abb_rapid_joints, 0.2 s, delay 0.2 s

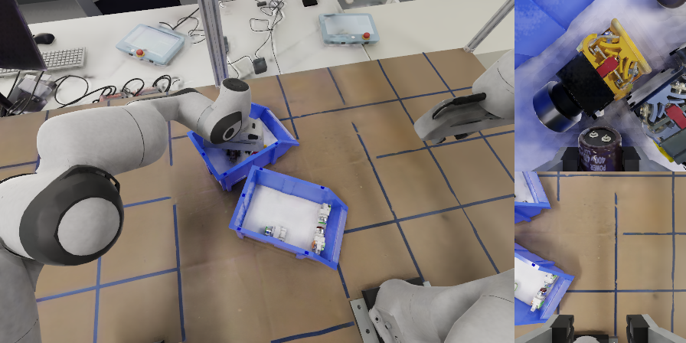R joints 21 -46 -26 -151 -20 107 54, 325 -423 396, 0 -1 -100, -1 -100 1, 37. L joints -12 59 -28 -80 30 120 11, 569 0 55, -14 13 -98, -26 -96 -9, 28. Camera 152 9 799, 40 -9 -91, -21 -98 0
T_ROB_R: MoveAbsJ [21.4,-45.9,-25.8,-151.2,-19.6,107.1,54.1], vmax, fine, tool0;
T_ROB_R: g_MoveTo 37.3;
T_ROB_L: MoveAbsJ [-11.9,58.8,-28.1,-80.2,30.4,119.7,10.6], vmax, fine, tool0;
T_ROB_L: g_MoveTo 27.7;

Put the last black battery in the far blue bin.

T_ROB_L: MoveAbsJ [-12.0,59.0,-28.2,-79.9,30.3,119.3,10.6], vmax, fine, tool0;
T_ROB_L: g_MoveTo 42.7;
